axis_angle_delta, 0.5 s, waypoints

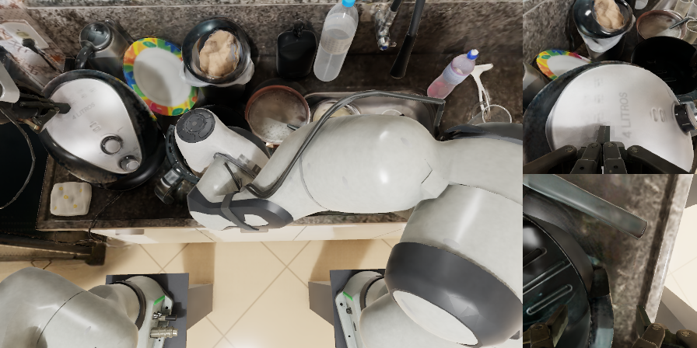R 307 84 113, -3 -1 -100, -98 -20 3, 74. L 427 408 322, 34 -47 -81, -81 -59 0, 1. Camera 71 -21 974, 29 -1 -96, -2 -100 0

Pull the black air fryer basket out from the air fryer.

right position: 0.0 0.0 -0.6; rotation: 0.19 -0.86 0.48 2.0; gripper: 0.0
left position: 0.3 -0.2 -1.1; rotation: 0.18 0.41 -0.89 0.9; gripper: 0.0
